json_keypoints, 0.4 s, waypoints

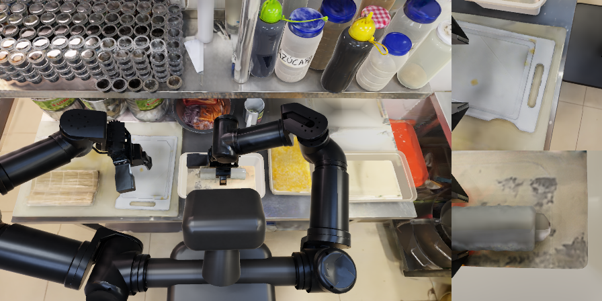R 355 -11 16, 1 0 -100, 100 -2 1, 53. L 330 278 174, 0 0 -100, -18 98 0, 66. Camera -16 3 1067, 41 -2 -91, -1 -100 2
{"right": {"points": [354.6, -10.8, 136.2, 319.1, -10.5, 15.9, 391.9, -12.1, 16.5]}, "left": {"points": [329.7, 278.2, 293.5, 322.3, 320.2, 173.4, 337.3, 235.7, 173.6]}}

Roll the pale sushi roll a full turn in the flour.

{"right": {"points": [332.8, -9.3, 147.2, 296.4, -9.4, 27.1, 370.1, -10.7, 27.4]}, "left": {"points": [329.6, 278.1, 293.6, 322.2, 320.6, 173.5, 337.2, 235.1, 173.7]}}
